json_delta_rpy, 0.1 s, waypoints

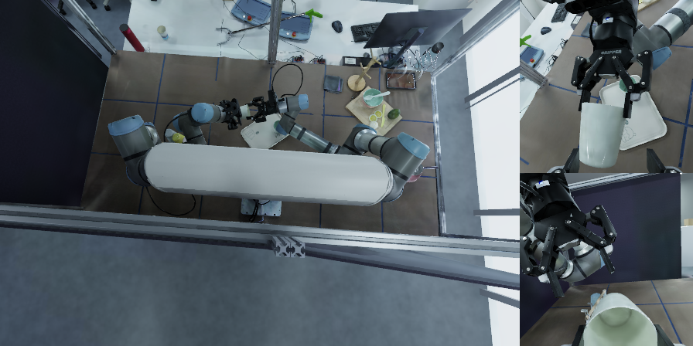R 404 115 392, -16 97 -19, 98 14 -12, 76. L 358 166 435, 37 -33 -87, -90 -35 -25, 77. Camera -145 16 1581, 18 1 -98, 6 -100 1

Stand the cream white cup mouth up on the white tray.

{"right": {"position": {"x": 11.5, "y": 25.6, "z": -29.9}, "rotation": {"roll": -7.9, "pitch": 4.8, "yaw": -5.9}, "grip": 0.41}, "left": {"position": {"x": -0.3, "y": 0.2, "z": 0.2}, "rotation": {"roll": -0.1, "pitch": 0.1, "yaw": -0.1}}}
